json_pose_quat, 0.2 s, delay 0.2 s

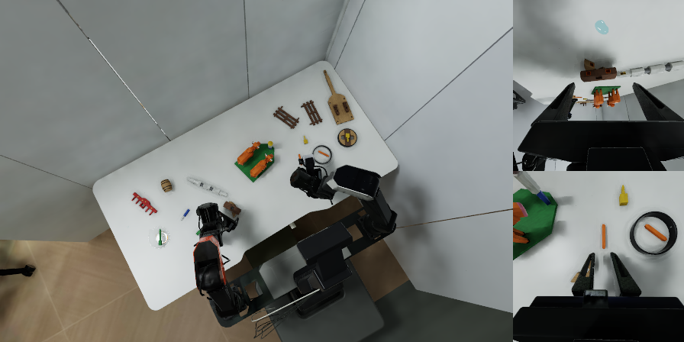R 327 -179 39, 62 -17 -76, -28 -96 -1, 24. L 308 185 61, 32 -41 -85, 87 49 9, 95. Camera 119 148 1462, 20 -10 -98, -46 -89 0
{"right": {"position": [0.327, -0.179, 0.039], "rotation": [0.044, 0.929, -0.134, 0.341], "gripper": 0.024}, "left": {"position": [0.308, 0.185, 0.061], "rotation": [0.254, 0.493, 0.826, -0.098], "gripper": 0.095}}

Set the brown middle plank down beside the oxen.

{"right": {"gripper": 0.023}, "left": {"position": [0.308, 0.176, 0.057], "rotation": [0.226, 0.462, 0.848, -0.125]}}
